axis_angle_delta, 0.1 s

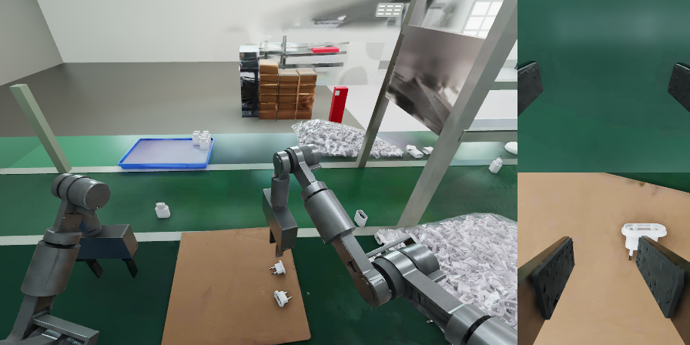R 553 -54 69, 0 0 -100, -96 -28 0, 46. L 472 415 56, -1 -1 -100, 1 -100 1, 94. Base. Camera 57 1 710, 81 0 -58, 0 -100 0

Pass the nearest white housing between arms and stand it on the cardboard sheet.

right position: 0.0 0.0 0.0; rotation: -0.42 -0.05 0.91 0.1; gripper: 4.6
left position: 0.0 0.0 0.0
base: 0.9 0.0 0.0
